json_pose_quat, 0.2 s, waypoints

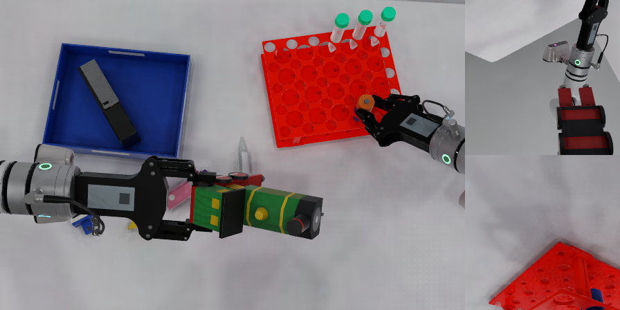R 484 -183 75, 56 54 -63, -69 72 -1, 24. L 297 64 291, -7 -100 -3, 90 -7 44, 48. Camera 172 31 932, 27 0 -96, 0 -100 0
{"right": {"position": [0.484, -0.183, 0.075], "rotation": [0.400, -0.339, 0.837, 0.158], "gripper": 0.024}, "left": {"position": [0.297, 0.064, 0.291], "rotation": [0.577, 0.620, 0.360, -0.391], "gripper": 0.048}}

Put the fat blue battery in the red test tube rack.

{"right": {"position": [0.482, -0.182, 0.071], "rotation": [0.400, -0.339, 0.837, 0.159], "gripper": 0.037}, "left": {"gripper": 0.004}}
